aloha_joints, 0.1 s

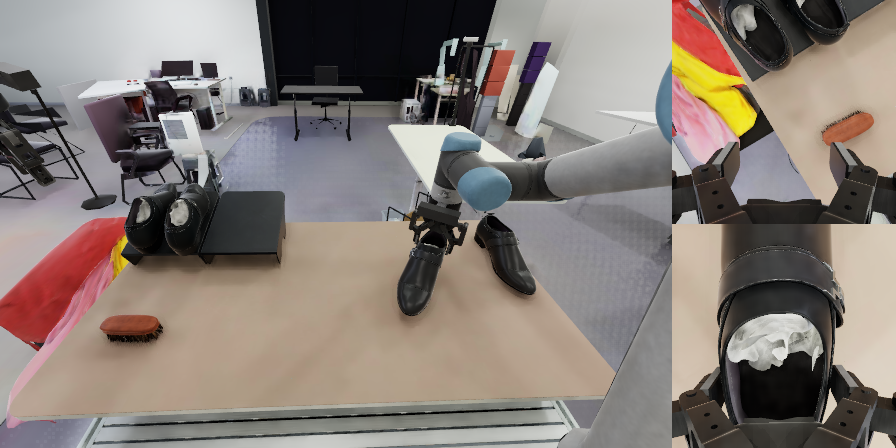R joints -181 -74 110 -126 -90 212, 534 -278 96, 0 0 -100, 54 84 0, 75. L joints -179 -101 100 -98 -91 32, 443 542 359, 15 -1 -99, -51 -86 -6, 66. Camera -21 10 573, 81 -3 -59, -3 -100 1
[-3.124, -1.768, 1.752, -1.703, -1.588, 0.556, 0.78, -3.155, -1.292, 1.925, -2.203, -1.572, 3.706, 0.88]

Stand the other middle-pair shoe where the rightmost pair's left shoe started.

[-3.124, -1.768, 1.752, -1.703, -1.588, 0.556, 0.78, -3.184, -1.297, 1.947, -2.221, -1.572, 3.374, 0.41]
